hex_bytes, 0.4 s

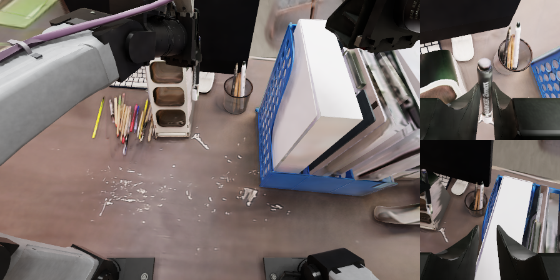R 172 152 262, -17 34 93, 98 0 18, 20. L -32 314 393, 41 51 75, 91 -16 -39, 13. Camera 557, 0 88 48, 100 0 0

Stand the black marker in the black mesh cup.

800800800800800800C1E9C1AB0B867E1BBC8F5FFF
